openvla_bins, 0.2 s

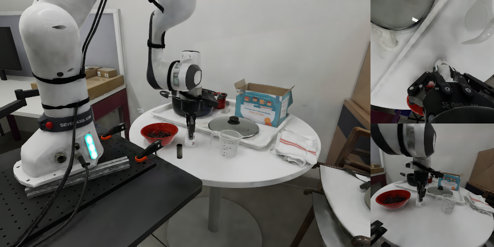R 21 51 965, 1 92 40, 8 40 -91, 38. Camera 482, 0 -91 -40

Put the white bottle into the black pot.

128 124 126 128 128 128 0
